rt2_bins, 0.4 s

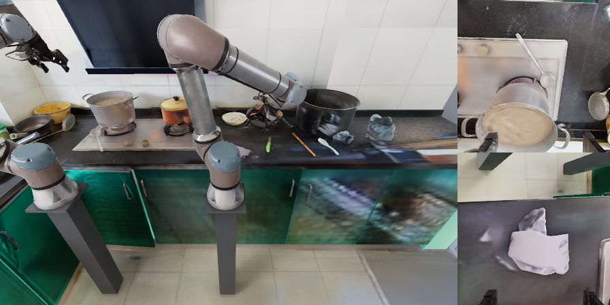R 345 -492 151, 23 45 -86, 4 88 47, 88. L 370 412 431, 48 0 -88, -1 100 -1, 88. Camera -656 -371 676, 83 1 -56, 1 -100 0

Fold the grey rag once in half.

1 128 128 128 128 128 128 0 128 128 128 128 128 128 0
